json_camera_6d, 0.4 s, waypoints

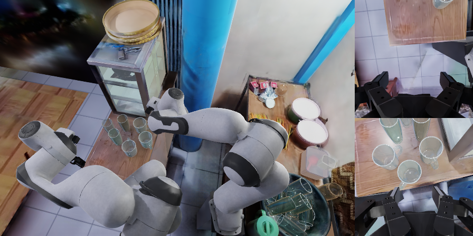R -127 35 1104, -37 43 82, 40 -73 56, 55. L -478 207 902, -2 52 85, 95 27 -14, 85. Camera 1207, 0 -54 -84
{"right": {"position": [-0.127, 0.035, 1.104], "rotation": [-0.841, -0.532, -0.099, 0.395, -0.729, 0.559], "gripper": 0.055}, "left": {"position": [-0.478, 0.207, 0.902], "rotation": [0.304, -0.810, 0.502, 0.952, 0.269, -0.144], "gripper": 0.085}}

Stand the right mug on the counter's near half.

{"right": {"position": [-0.106, 0.034, 1.075], "rotation": [-0.768, -0.548, -0.332, 0.310, -0.772, 0.555], "gripper": 0.085}, "left": {"position": [-0.478, 0.207, 0.902], "rotation": [0.304, -0.809, 0.502, 0.952, 0.268, -0.144], "gripper": 0.085}}
